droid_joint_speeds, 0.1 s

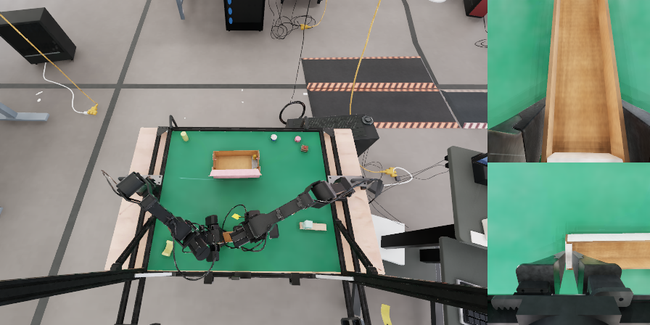R joints 27 135 113 -67 -1 111, -204 -48 33, -1 0 -100, -9 100 0, 8. L joints -42 113 55 1 -32 -39, -216 90 11, 8 -70 -71, -99 -10 -1, 45. Camera -302 -5 1027, 41 1 -91, 1 -100 -1

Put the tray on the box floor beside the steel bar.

[0.00, 0.00, 0.00, 0.00, 0.00, 0.00, 1.00, 0.00, 0.00, 0.00, 0.00, 0.00, 0.00, 0.22]
